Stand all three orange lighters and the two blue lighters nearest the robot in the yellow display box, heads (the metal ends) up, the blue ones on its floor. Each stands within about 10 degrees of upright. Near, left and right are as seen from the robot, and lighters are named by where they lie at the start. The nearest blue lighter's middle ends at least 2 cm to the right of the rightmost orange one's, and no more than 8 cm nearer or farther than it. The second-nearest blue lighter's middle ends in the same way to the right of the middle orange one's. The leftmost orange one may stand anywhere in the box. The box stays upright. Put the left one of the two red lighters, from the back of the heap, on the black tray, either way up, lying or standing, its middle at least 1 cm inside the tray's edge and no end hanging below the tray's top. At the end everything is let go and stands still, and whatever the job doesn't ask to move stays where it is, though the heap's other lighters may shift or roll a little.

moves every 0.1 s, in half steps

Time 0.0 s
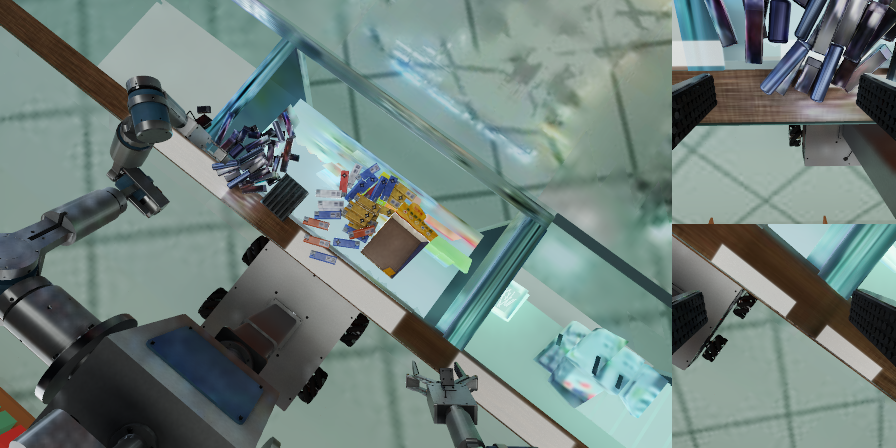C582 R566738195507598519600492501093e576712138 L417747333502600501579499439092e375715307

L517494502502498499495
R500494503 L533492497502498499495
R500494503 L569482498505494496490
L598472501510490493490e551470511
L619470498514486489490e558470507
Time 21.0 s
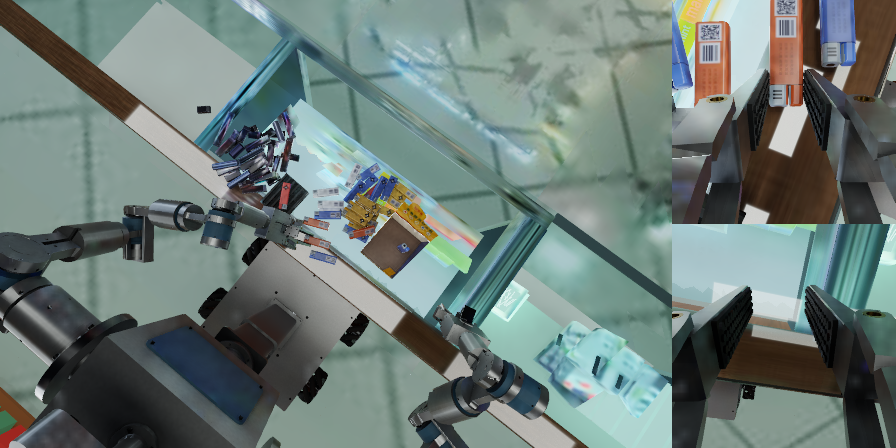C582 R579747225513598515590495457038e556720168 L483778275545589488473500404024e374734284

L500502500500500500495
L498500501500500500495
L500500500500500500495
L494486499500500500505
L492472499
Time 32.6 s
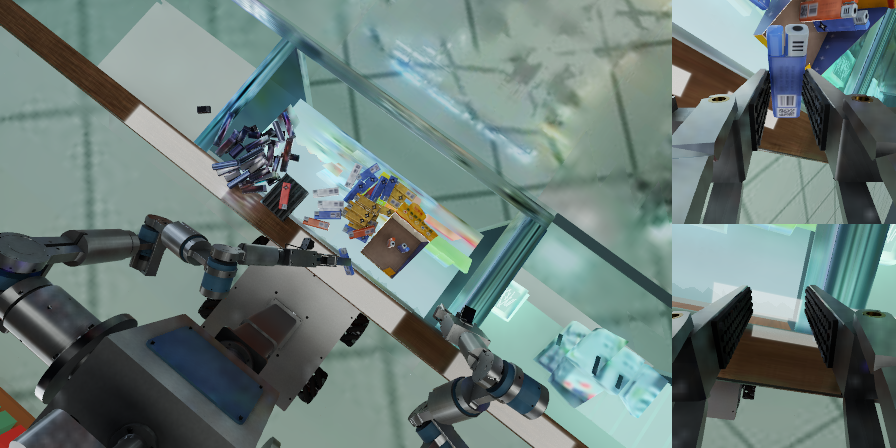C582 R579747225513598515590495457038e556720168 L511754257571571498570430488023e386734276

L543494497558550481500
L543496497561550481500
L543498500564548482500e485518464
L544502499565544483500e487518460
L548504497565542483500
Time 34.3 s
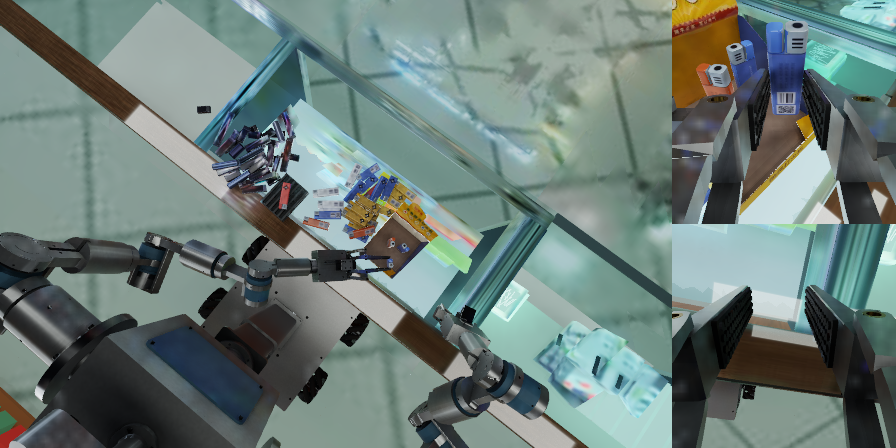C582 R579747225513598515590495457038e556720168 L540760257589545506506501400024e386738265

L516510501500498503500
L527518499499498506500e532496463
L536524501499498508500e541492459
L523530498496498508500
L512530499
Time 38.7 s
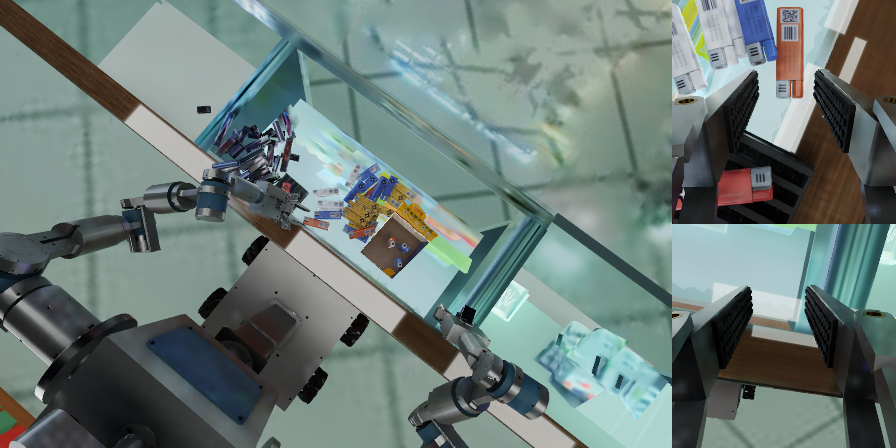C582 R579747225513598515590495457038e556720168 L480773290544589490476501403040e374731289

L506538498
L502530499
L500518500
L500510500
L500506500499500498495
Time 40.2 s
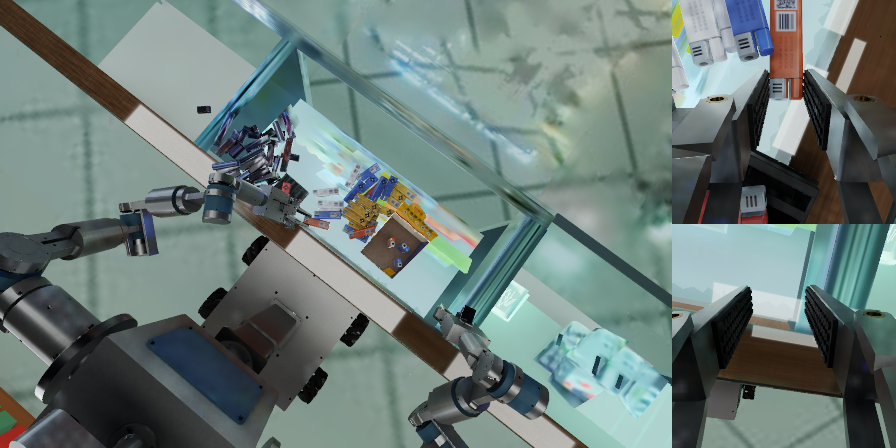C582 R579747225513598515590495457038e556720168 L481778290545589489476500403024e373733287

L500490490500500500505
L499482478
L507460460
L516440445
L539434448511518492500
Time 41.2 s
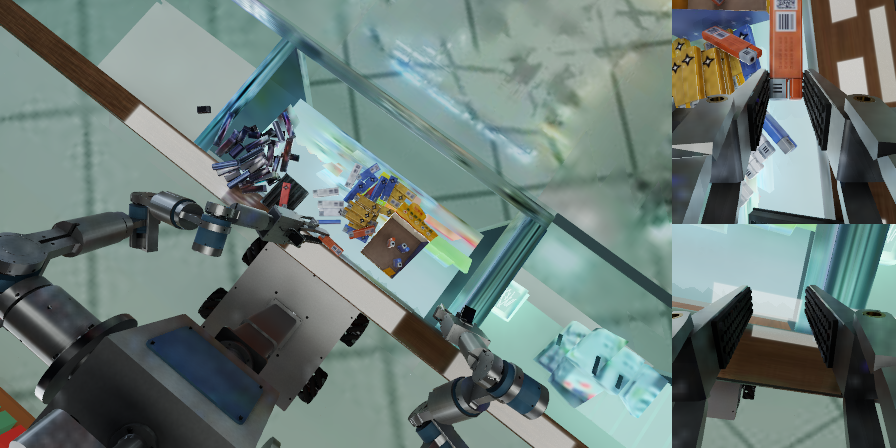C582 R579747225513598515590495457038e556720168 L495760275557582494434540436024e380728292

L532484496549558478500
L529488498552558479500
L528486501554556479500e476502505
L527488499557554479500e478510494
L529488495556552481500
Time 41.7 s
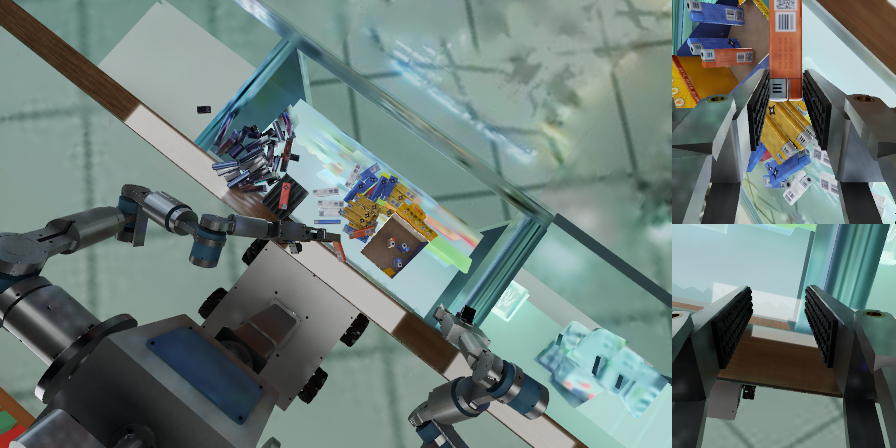C582 R579747225513598515590495457038e556720168 L503756273570572499429570506024e374727295

L527488499558552481500
L528488501562550483500e483512488
L530488500562548483500e485528464
L531490494562544483500
L530490497565542483500
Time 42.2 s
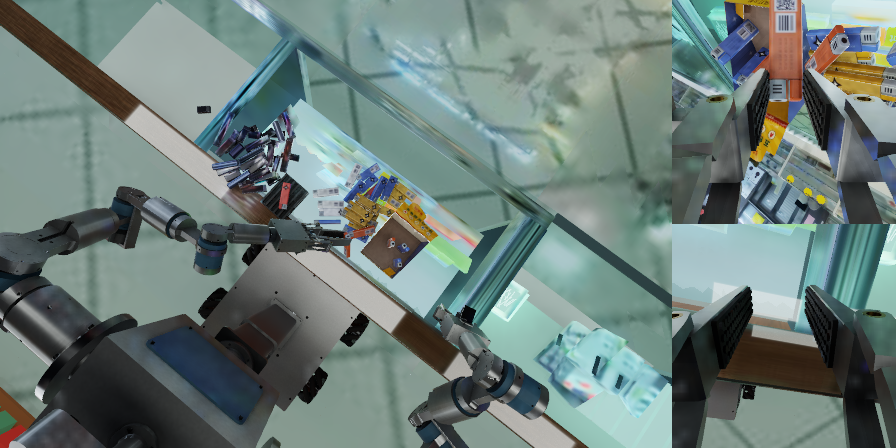C582 R579747225513598515590495457038e556720168 L511752273581558503459553574024e370729293

L533488497568542487500e492524466
L536488498568538487500e495522464
L538488494558530487500
L536492495550526490500
L528498497535518493500
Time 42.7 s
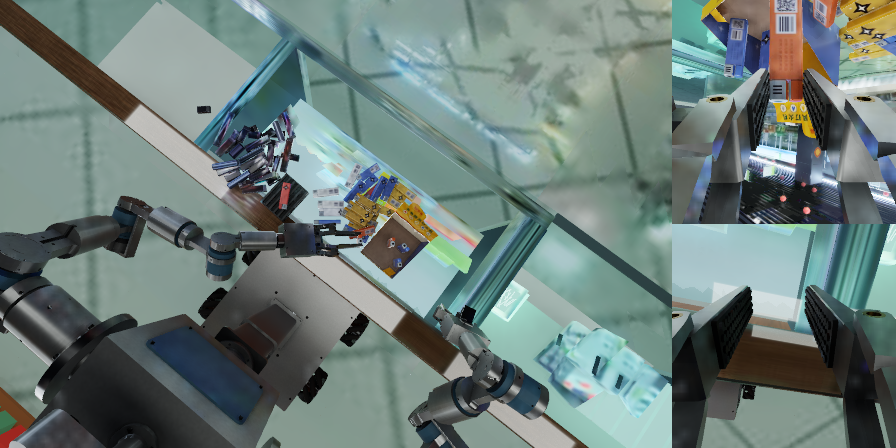C582 R579747225513598515590495457038e556720168 L520751273588547507489506599024e369733288

L519504498522510496500e501516469
L509502498510504497500e499514473
hold
hold
hold
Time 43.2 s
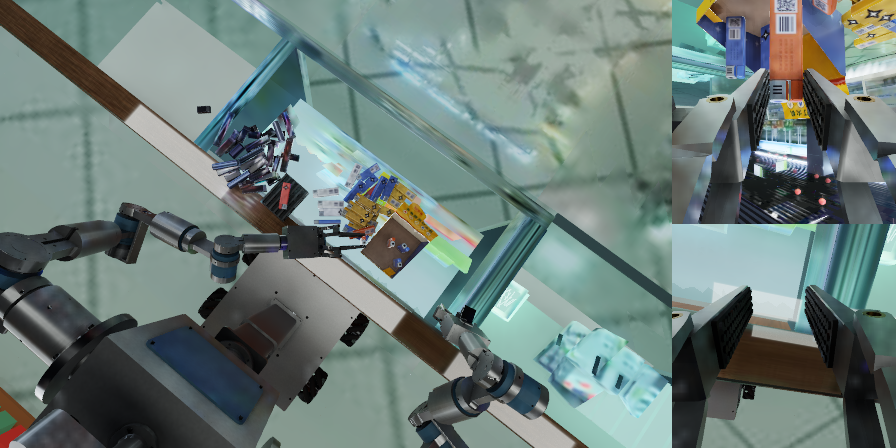C582 R579747225513598515590495457038e556720168 L522751272589545507492499600024e370735284

hold
L510498497
L521496494
L542496489
L556500485e551512449
L545516493e533516445
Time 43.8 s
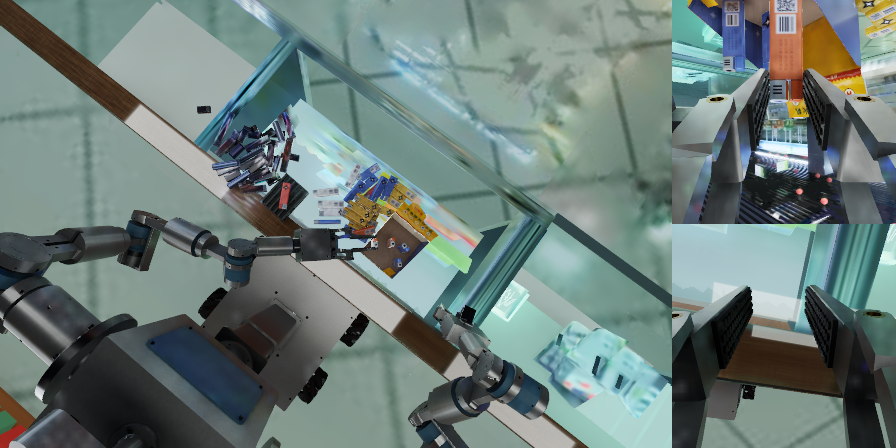C582 R579747225513598515590495457038e556720168 L531751270589545508492498600024e377736279

L528534501
L512542509
L504538509
L500532507
L500526503
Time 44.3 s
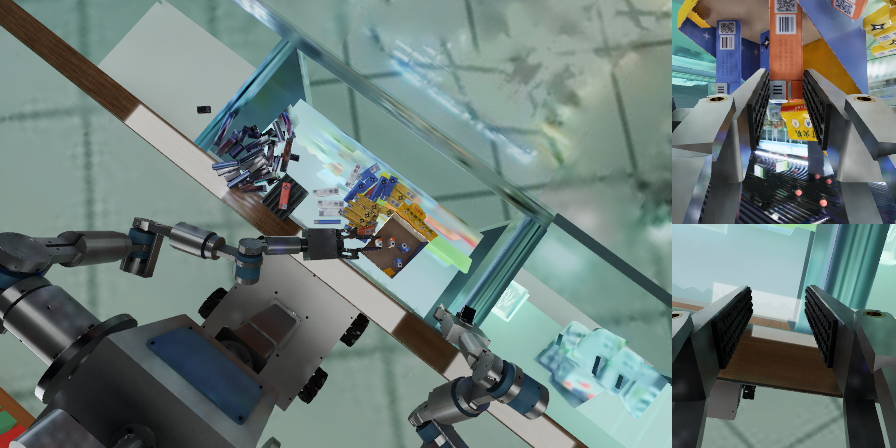C582 R579747225513598515590495457038e556720168 L534760271589545507493499600024e378737275

L500516500
L500510500
L500506500
hold
hold
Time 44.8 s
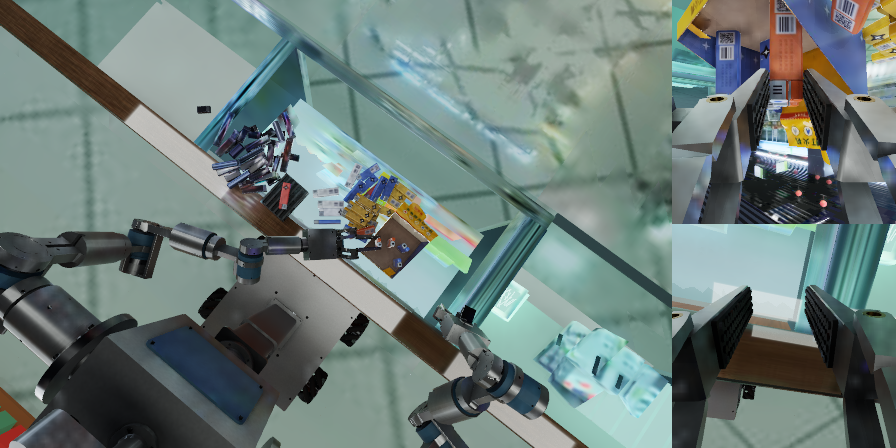C582 R579747225513598515590495457038e556720168 L534762272589545507493499600024e377737275

hold
L500498500498500501516
L500498500498500501516
L500498500500500500512
hold
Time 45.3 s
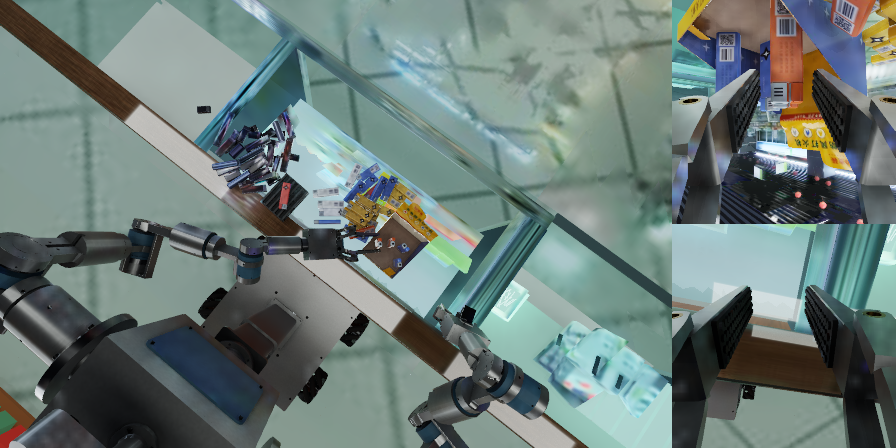C582 R579747225513598515590495457038e556720168 L534763272589545507492499600038e377737275

hold
hold
R483494508503504500508 L486490501
R467488513504508499508 L471482502
R431476527515520496506 L440468517
R403470541522532493500 L416458531500500503500
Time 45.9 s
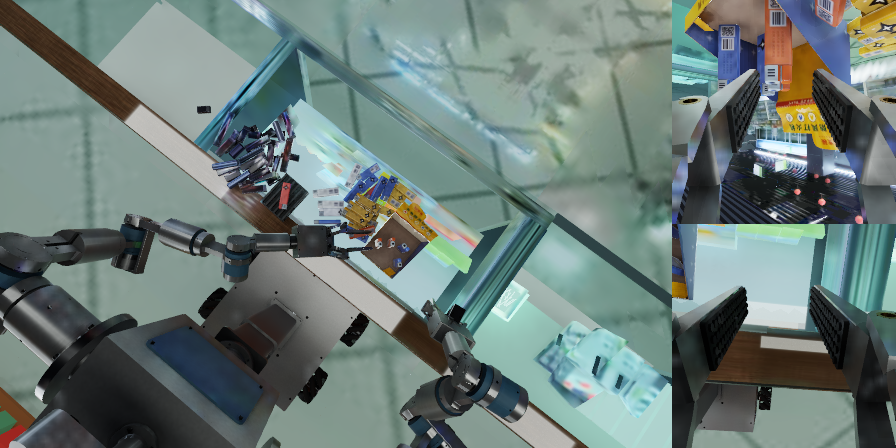C582 R570743230518596521584497445045e549722171 L525756274589545507492500600038e371736280

R384474555532542493500 L402464556500500517500
R379478562542552493500 L400468573502498526500
R380494570550554497500e375552487 L409470582502498529500
R384506578556556501500e372556457 L416480581501498534500
R399532582555552503500 L414482585501498542500
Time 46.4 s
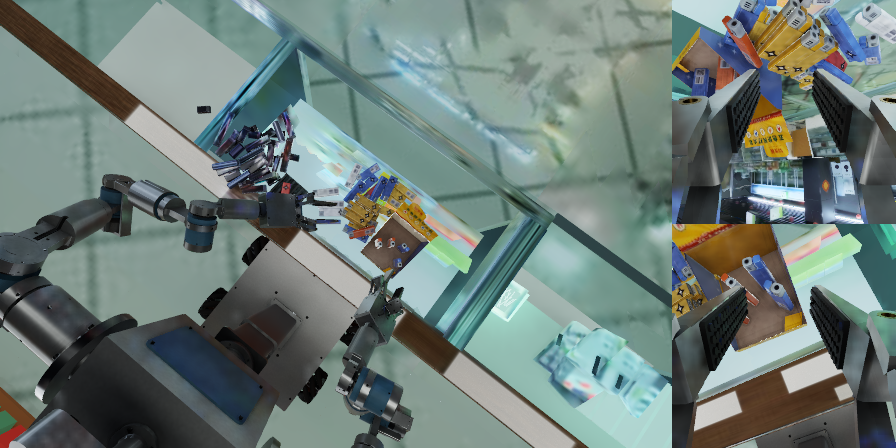C582 R540741248538580547546528416045e520734169 L500750293573567509491497600038e365722303

R410552586556546505500 L410480586501498544500
R419570582550538507500 L403482584504498542500
R420578580546530508500e451522422 L396484581507496542500
R434574565535520506500e475510457 L391488578505494544500
R444568552521512502500 L390490576503496543500
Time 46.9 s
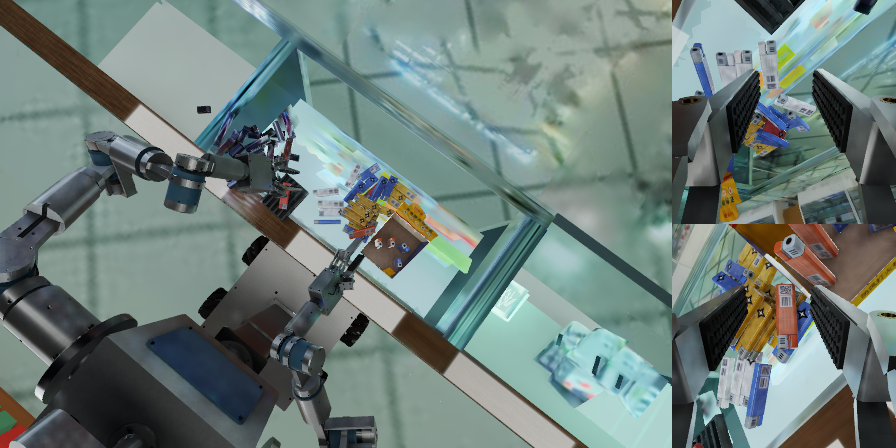C582 R520758269550559563517564426045e502742150 L473747314541590513490490599038e368700320

R463548533510506500500 L386492571503498540500
R474530519 L386492568503496538500
R489514508 L387496566503496530500
R497502502e514500509 L385496564501498524500e441450522
Re520500510 L398498554501498514500e422458516
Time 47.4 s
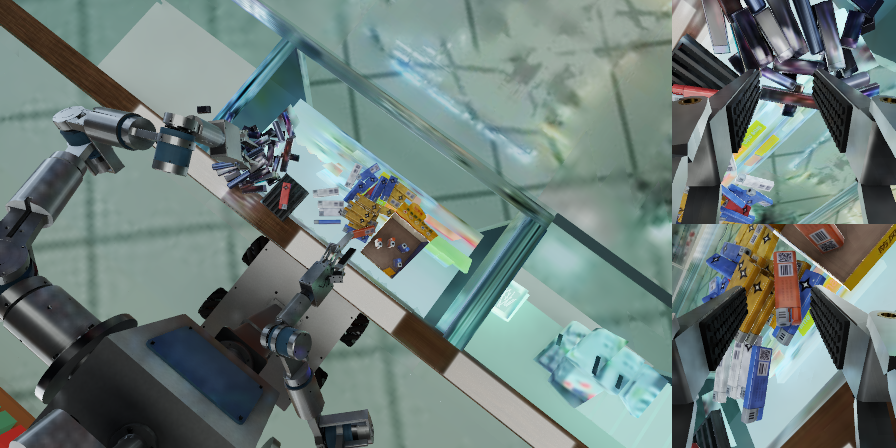C582 R515764272551558564516566427045e500742150 L445746330514598515491486599038e362687327

L415498547
L440502530
L460502517
L482500506e472474503
L494500502e488484504
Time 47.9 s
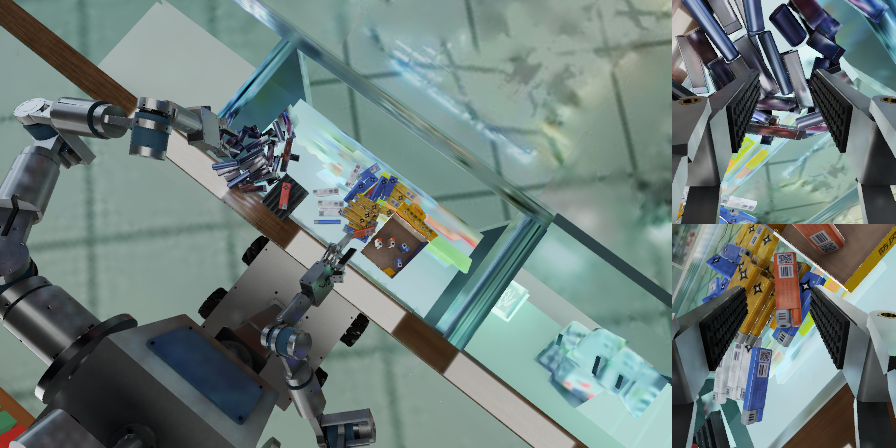C582 R516764272551558564516566427045e501742151 L431746338512598516490485598038e347681328

hold
hold
hold
R506508505500500497495
R511518512499500496495
R509528516498500491495
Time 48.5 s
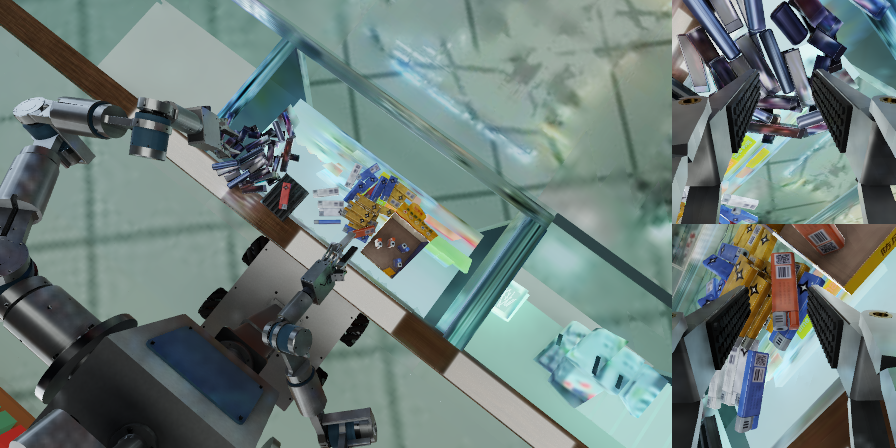C582 R517767274553557563518566427041e502742151 L432746338512598516491485598038e347680328

R506532518499500488500
R500528517500500493500
R496520515e511498514
R496512511e512498513
R499506506
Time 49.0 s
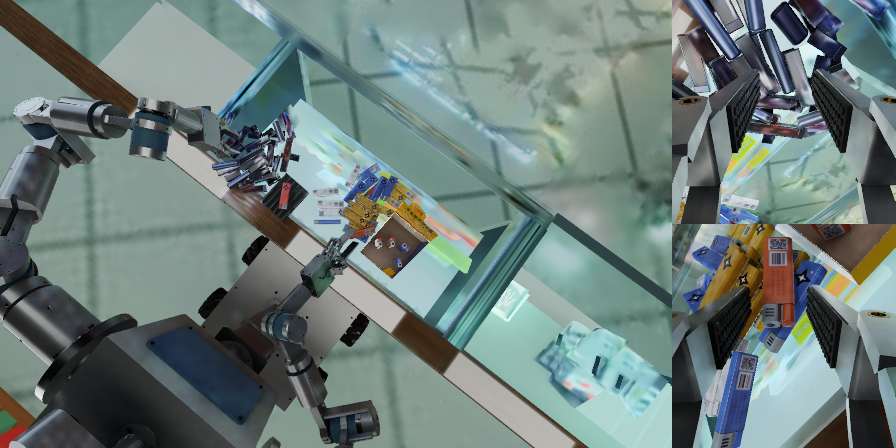C582 R517773277555554563520565427040e504741154 L432746338512598516491485598038e347680328

R500504503500500500495
R500502503500500500495
R500500503500500500490
R498500501500500500490
R500500500500500500490
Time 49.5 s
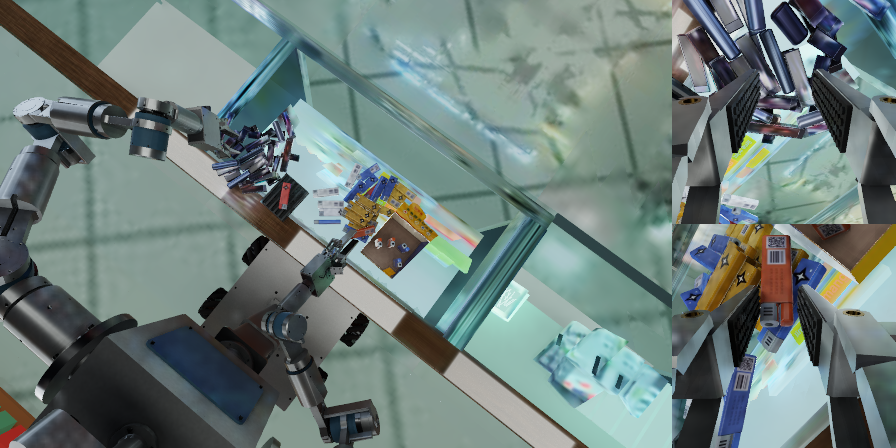C582 R517773277555555563520565426026e504741154 L432746338512598516491485598038e347680328

R500500500500500500490
R500500500500500500490
R500500500500500500490
R500500500500500500495
R498488501500500500495
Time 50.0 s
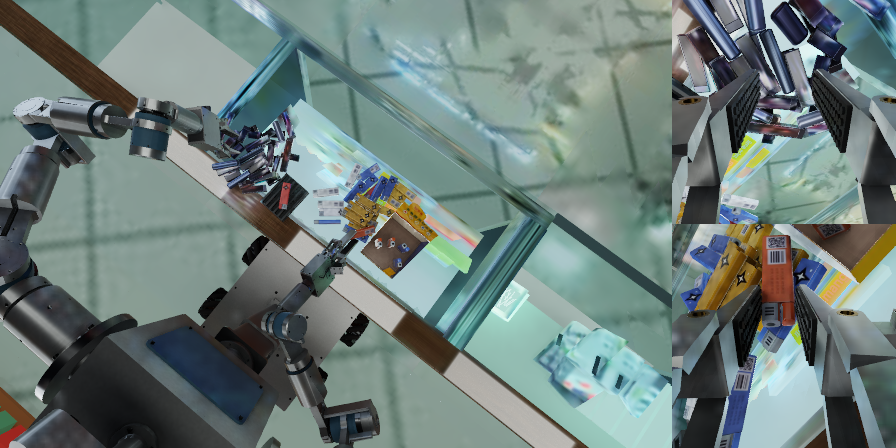C582 R517773278555555563520565426024e503741154 L432746338512598516491485598038e347680328

R495476504500500500495
R491450504506504515505
R489428506513510528500
R492422499521520547500
R495424494525526563500e494494515
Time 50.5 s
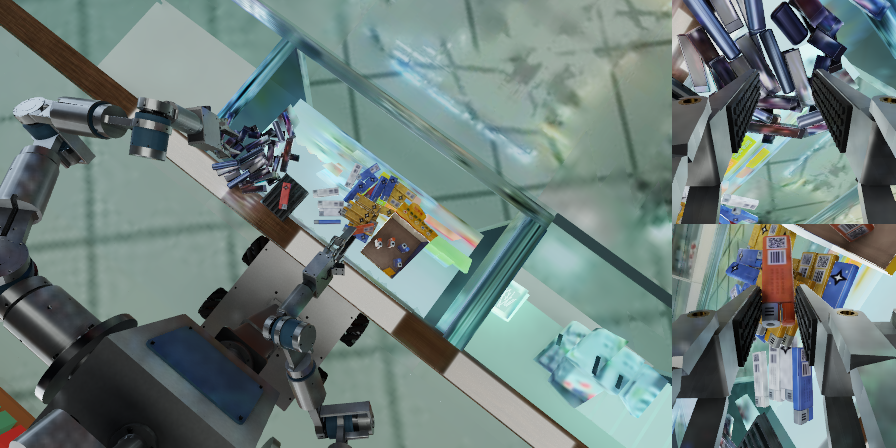C582 R515757278546561565494575434024e500740157 L432746338512598516491485598038e347680328

R502434483525528569500e501494512
R509440478523530568500
R516454468519532568500
R521462462517532570500e495496504
R527472457516534571500e508496507
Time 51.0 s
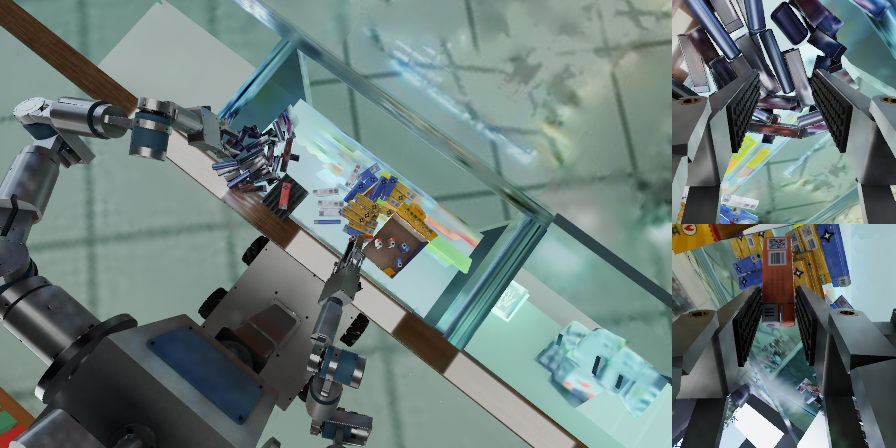C582 R518744271522570568431560460024e497738159 L432746338512598516491485598038e347680328

R532480453510534570500
R535488446507534570500
R535492443506536571500e513496508
R547510437501532562500e541506494
R567522429500528553500
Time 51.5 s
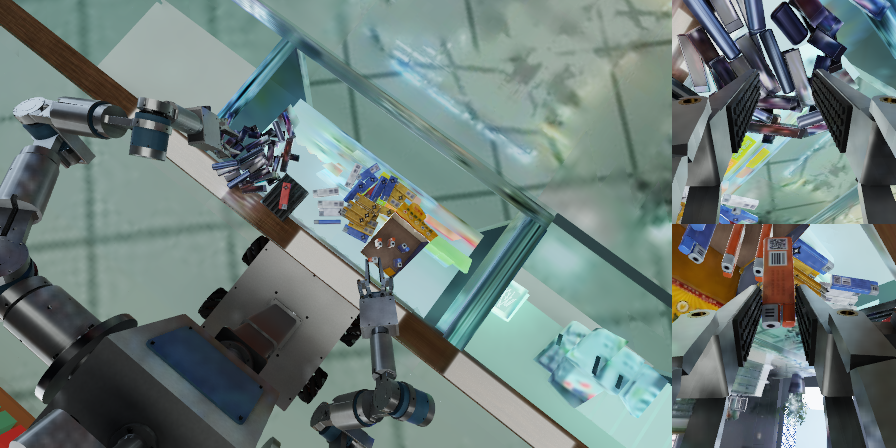C582 R528742257501573568401512488024e499737160 L432746338512598516491485598038e347680328

R549548463500516530500
R529568498500504507500e512518443
R511556512e518516451
R506536511
R499514508
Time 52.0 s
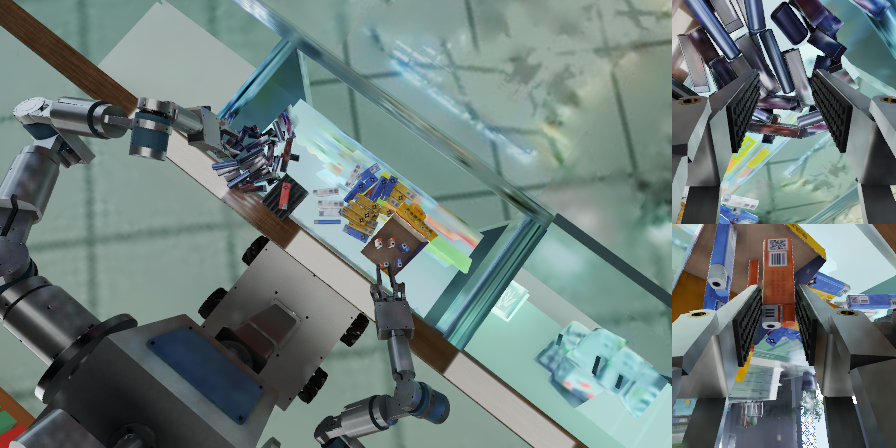C582 R537754254496573568400499496024e502740151 L432746338512598516491485598038e347680328

R500504503
hold
hold
R499504508
R495506516
R493514528
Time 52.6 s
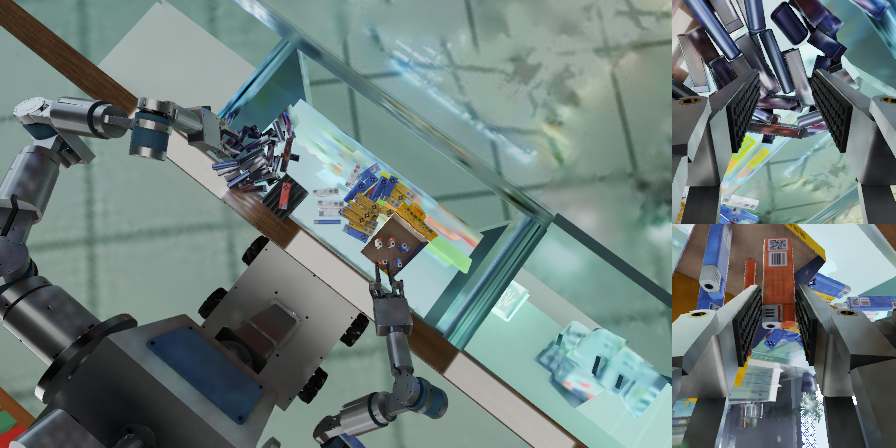C582 R536756256496574568400499496024e501740151 L432746338512598516491485598038e347680328

R492522536500502500500e508502497
R494526525e510506483
R500530510
R500528503
R498524501
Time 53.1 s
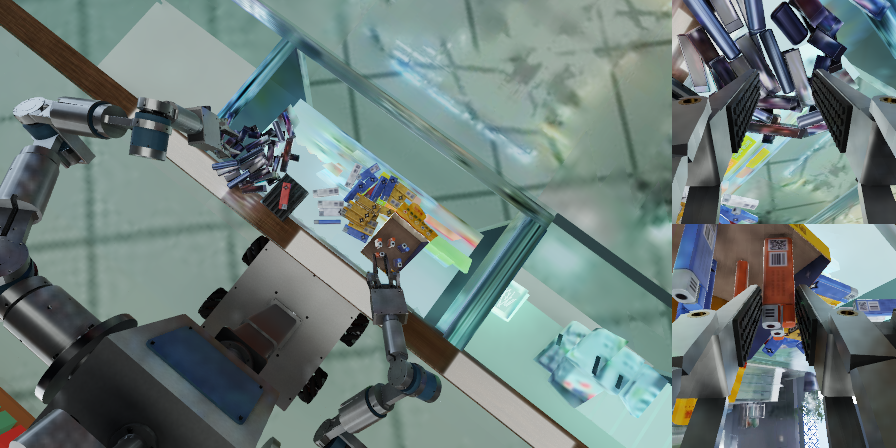C582 R535763262497573568400498497024e501741148 L432746338512598516491485598038e347680328

R500516500
R500508500e509504486
R499504498e509504488
R500504497
hold
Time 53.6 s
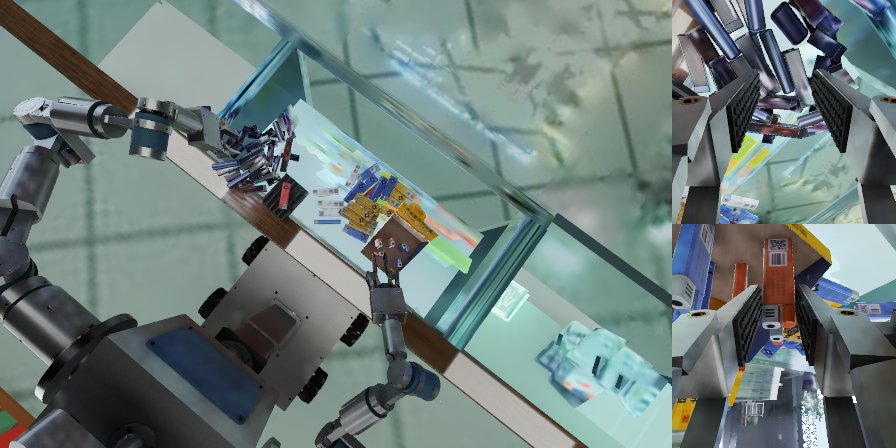C582 R535764262497573569400499497024e502741146 L432746338512598516491485598038e347680328

hold
R500500500500502500516
R500500500500502500516
R501492484500500500511
R503486470
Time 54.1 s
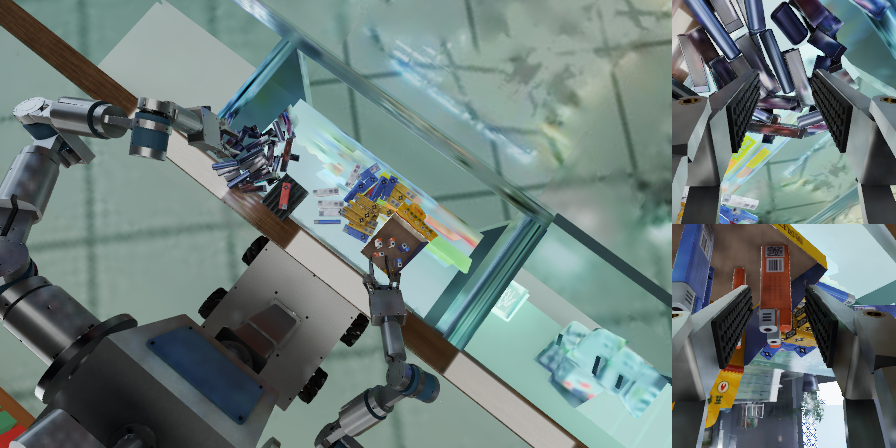C582 R534764261497573568400499497038e502741146 L432746338512598516491485598038e347680328

R511466442
R520448417
R526444422
R531444434
R526456458
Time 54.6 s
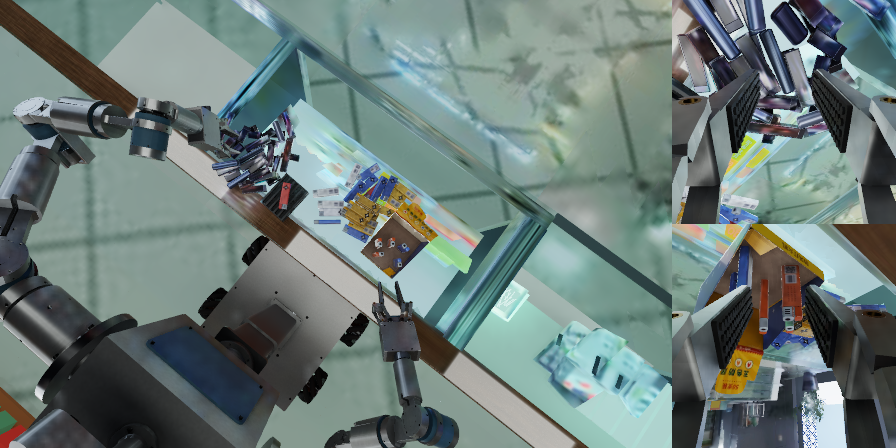C582 R539752243496573568400498496038e508742142 L432746338512598516491485598038e347680328

R519472476
R508488491
R504496499
hold
hold
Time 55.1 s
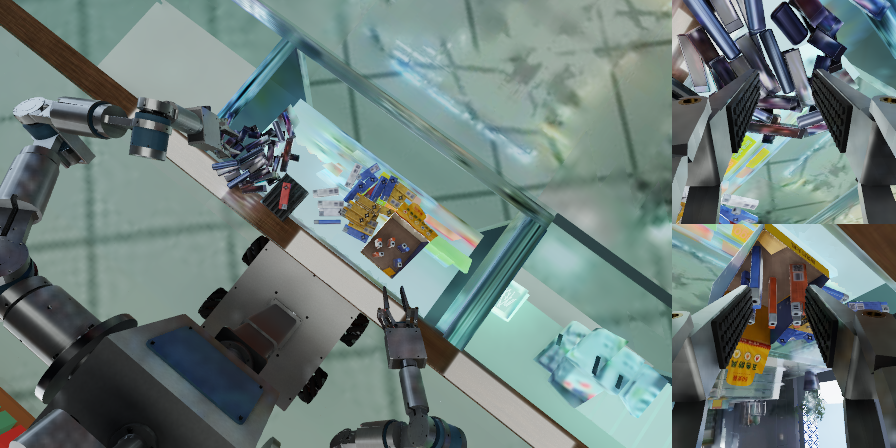C582 R542748240497573568400499497038e511742143 L432746338512598516491485598038e347680328

hold
hold
hold
hold
hold
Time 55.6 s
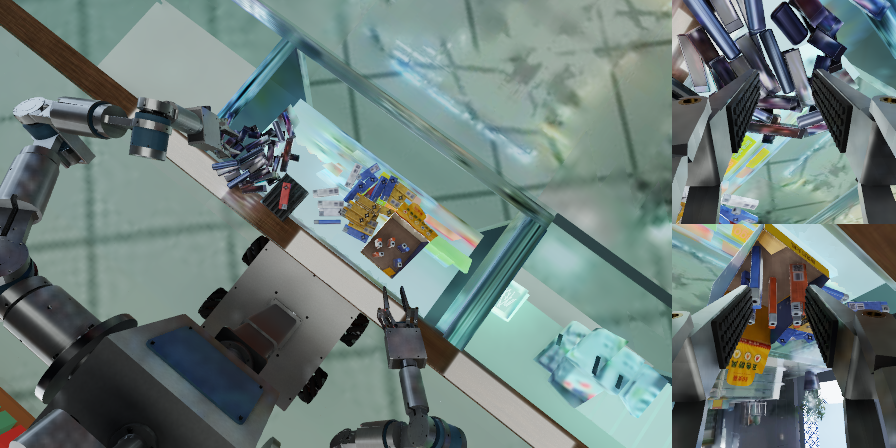C582 R542748240497573568400499497038e511742143 L432746338512598516491485598038e347680328

hold
hold
hold
hold
hold
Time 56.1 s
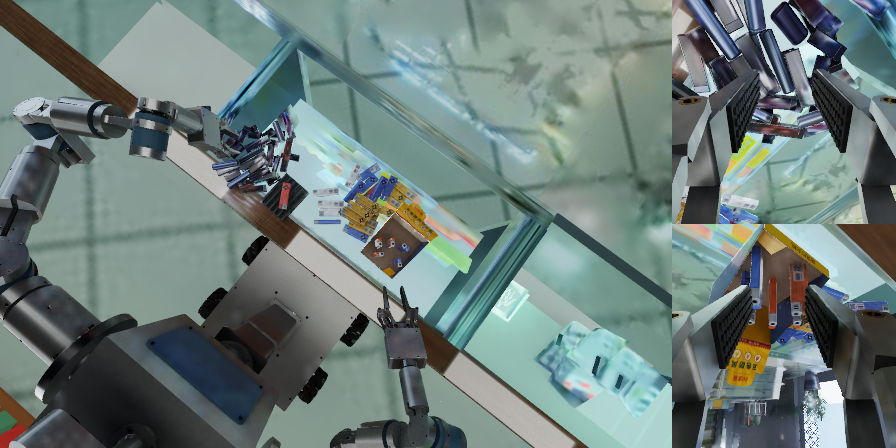C582 R542748240497573568400499497038e511742143 L432746338512598516491485598038e347680328

done
